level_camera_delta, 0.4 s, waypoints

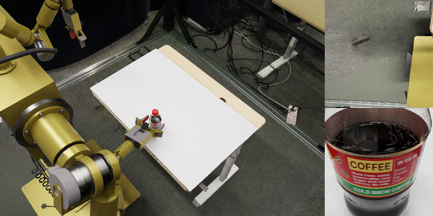R -18 1185 780, 51 34 79, 84 0 -54, 83. L -438 1049 1190, 0 100 0, 68 1 -73, 83. Camera 1263, 1 81 59, 100 -1 0

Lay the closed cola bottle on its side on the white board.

R500500500500500501461 L503499500500500500500
